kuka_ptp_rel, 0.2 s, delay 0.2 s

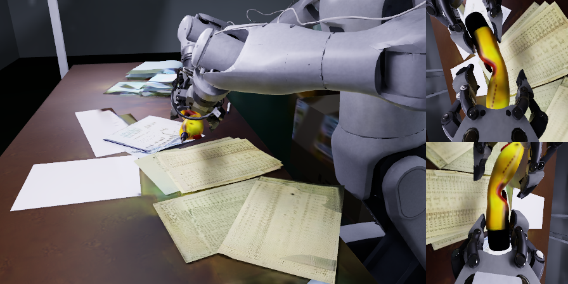R joints -36 -52 43 -96 -57 -57 38, 471 -44 142, 22 70 -68, 90 12 42, 51. L joints 12 -51 -11 -89 61 -48 -12, 466 24 139, 12 -69 -71, -87 27 -41, 85. Camera 585 811 433, -19 -90 -40, -98 20 0

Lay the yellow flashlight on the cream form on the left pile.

R: GRIP(10.6)
L: PTP_REL {A1 -0.07, A2 -0.02, A3 -0.02, A4 0.03, A5 -0.18, A6 -0.08, A7 -0.11}
L: GRIP(12.3)
